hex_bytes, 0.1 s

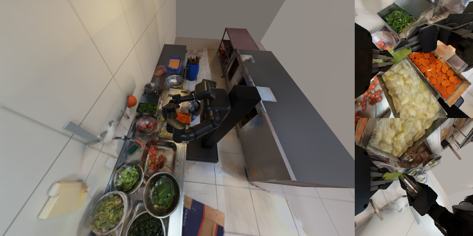R -130 982 657, -47 11 -87, -48 -86 15, 9. L -118 965 605, -17 97 20, 64 26 -73, 9. Camera 1185, 1 85 53, 100 -1 0

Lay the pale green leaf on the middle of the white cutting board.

800800800800800800FFF800800800800800800FFF
